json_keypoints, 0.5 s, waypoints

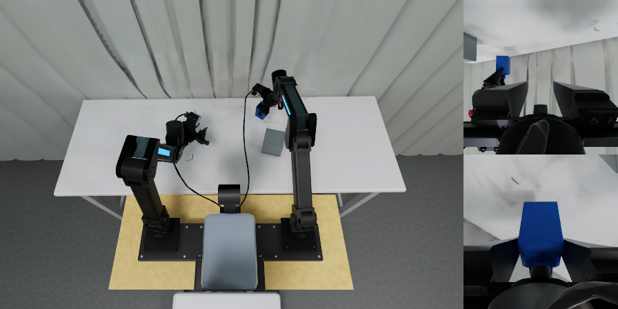R 560 -154 104, 26 32 -91, -77 63 0, 45. L 423 123 153, 75 -49 -44, 54 84 -1, 39. Camera -186 -13 1081, 46 1 -89, 0 -100 -1
{"right": {"points": [529.4, -191.9, 213.5, 585.1, -174.3, 103.8, 534.9, -133.4, 104.0]}, "left": {"points": [332.7, 181.8, 206.8, 438.9, 148.3, 153.1, 406.8, 98.3, 153.6]}}

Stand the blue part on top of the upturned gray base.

{"right": {"points": [450.5, -215.1, 276.9, 488.5, -182.4, 167.4, 473.0, -169.8, 167.6]}, "left": {"points": [332.7, 181.8, 206.8, 439.1, 148.5, 153.1, 406.6, 98.0, 153.5]}}
